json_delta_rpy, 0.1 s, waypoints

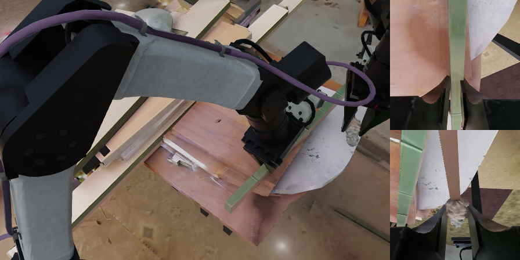R 327 -238 35, -2 8 -100, -22 -97 -8, 28. L 239 -76 19, 21 -31 -93, -63 -77 11, 14. Camera -79 5 551, 58 10 -81, 11 -99 -5

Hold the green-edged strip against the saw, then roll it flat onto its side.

{"right": {"position": {"x": 13.2, "y": 12.8, "z": 12.4}, "rotation": {"roll": -0.9, "pitch": -6.4, "yaw": -14.3}, "grip": 0.00}, "left": {"position": {"x": 3.9, "y": 0.6, "z": 0.5}, "rotation": {"roll": -9.4, "pitch": 7.3, "yaw": 0.5}, "grip": 0.00}}
